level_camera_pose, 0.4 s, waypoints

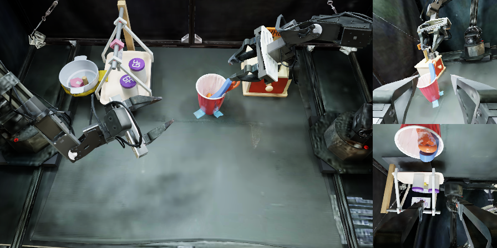R 123 576 519, -69 72 8, -6 6 -100, 43. L -54 584 395, 87 3 49, 46 33 -82, 54. Camera 812, 0 85 52, 100 0 0
R531644380431572508494506400043 L487646349587503549546533418054

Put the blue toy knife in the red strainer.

done
